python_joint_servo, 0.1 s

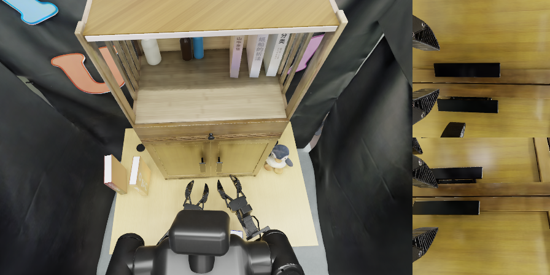R joints 40 -22 15 -121 -5 -19 -2, 342 -105 320, 92 39 0, 39 -92 0, 57. L joints 29 20 -37 -110 -7 -17 27, 332 21 286, 96 -26 0, -26 -96 0, 57. Camera 24 -26 1427, 44 0 -90, -3 -100 -2
right.servo_j([0.701, -0.388, 0.263, -2.110, -0.083, -0.325, -0.041])
right.gripper.move(0.057)
left.servo_j([0.498, 0.341, -0.640, -1.923, -0.119, -0.297, 0.474])
left.gripper.move(0.057)

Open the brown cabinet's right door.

right.servo_j([0.608, -0.356, 0.287, -2.089, -0.082, -0.257, -0.040])
right.gripper.move(0.056)
left.gripper.move(0.056)
